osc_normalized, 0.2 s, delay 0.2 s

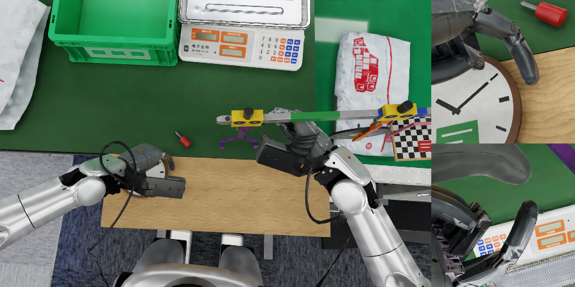R 396 -106 205, 1 76 -65, 100 3 5, 18, tips 64 141 100, 66 139 130, 26 100 80, 22 99 84, 8 124 87. L 288 114 36, -30 -32 -90, -92 34 18, 59, tips 45 -119 130, 25 -154 151, -11 -109 87, -17 -112 85, -26 -133 88. Camera 209 -22 908, 20 2 -98, 9 -100 0

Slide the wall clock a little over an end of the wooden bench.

[0.000, 0.000, 0.000, 0.000, 0.000, 0.000, 0.58, 0.000, 0.000, 0.000, 0.000, 0.000, 0.000, 0.000, 0.000, 0.000, 0.000, 0.000, 0.000, 0.000, 0.000, 0.000, -0.002, 0.001, -0.029, 0.000, 0.000, 0.000, -0.09, 0.000, 0.000, 0.000, 0.000, 0.000, 0.000, 0.000, 0.000, 0.000, 0.000, 0.000, 0.000, 0.000, 0.000, 0.000]
